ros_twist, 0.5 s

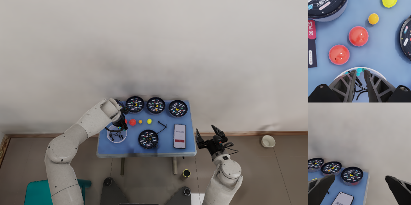R 453 -302 245, 93 27 -27, 28 -96 1, 82. L 539 147 66, 7 -18 -98, -73 -68 7, 13. Camera 59 -31 1197, 50 -1 -87, 2 -100 2

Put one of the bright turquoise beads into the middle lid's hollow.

right_twist: {linear: {x: 0.000, y: 0.000, z: 0.000}, angular: {x: 0.00, y: 0.00, z: 0.00}}
right_gripper: {position: 0.082}
left_twist: {linear: {x: -0.010, y: 0.017, z: -0.013}, angular: {x: 0.02, y: 0.05, z: -0.04}}
left_gripper: {position: 0.012}
